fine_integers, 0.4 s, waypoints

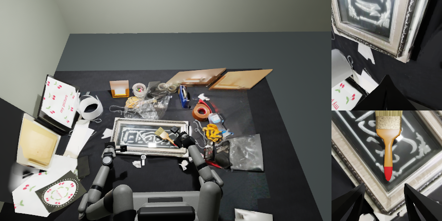R 544 -99 135, 31 35 -88, 74 -68 0, 55. L 503 368 130, 52 14 -84, -85 -4 -53, 0. Camera -85 10 1462, 56 -2 -83, -3 -100 1
54375,-9889,13511,-26303,-11531,-6505,5456,50265,36755,13012,-19345,17836,-4145,0

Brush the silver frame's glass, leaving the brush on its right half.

done
